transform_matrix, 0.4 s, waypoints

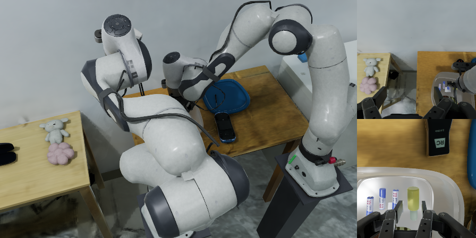R 390 113 52, -2 -14 -99, -7 -99 14, 39. L 354 361 413, 50 0 -87, 2 -100 1, 87. Camera -513 416 1164, 61 -19 -77, -30 -95 0
right matrix: 0.998 -0.066 -0.017 0.390 -0.068 -0.988 -0.142 0.113 -0.008 0.143 -0.990 0.052; gripper: 0.039
left matrix: 0.866 0.016 0.500 0.354 0.018 -1.000 -0.001 0.361 0.500 0.010 -0.866 0.413; gripper: 0.087

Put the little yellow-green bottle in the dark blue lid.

right matrix: 0.998 -0.065 -0.005 0.392 -0.065 -0.989 -0.135 0.107 0.004 0.135 -0.991 0.017; gripper: 0.040
left gripper: 0.088
